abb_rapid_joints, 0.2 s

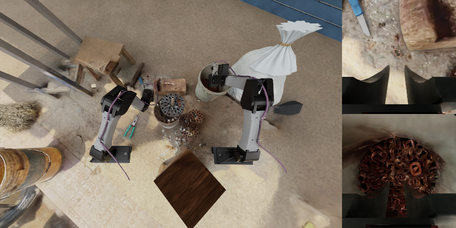R joints 4 152 102 -7 -3 -4, 556 -326 119, 54 8 -84, 15 -99 0, 30. L joints -25 155 69 45 -21 -9, 468 210 60, 79 2 -61, -6 -99 -11, 29. Camera 97 12 884, 24 0 -97, 1 -100 0
T_ROB_R: MoveAbsJ [3.8,152.3,101.8,-7.0,-2.6,-3.8], vmax, fine, tool0;
T_ROB_R: g_MoveTo 29.7;
T_ROB_L: MoveAbsJ [-25.4,155.2,69.4,44.9,-20.5,-9.3], vmax, fine, tool0;
T_ROB_L: g_MoveTo 29.3;

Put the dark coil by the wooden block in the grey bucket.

T_ROB_R: MoveAbsJ [3.7,152.3,101.7,-6.8,-2.6,-3.8], vmax, fine, tool0;
T_ROB_R: g_MoveTo 30.1;
T_ROB_L: MoveAbsJ [-25.4,155.2,69.4,45.0,-20.5,-9.3], vmax, fine, tool0;
T_ROB_L: g_MoveTo 29.4;
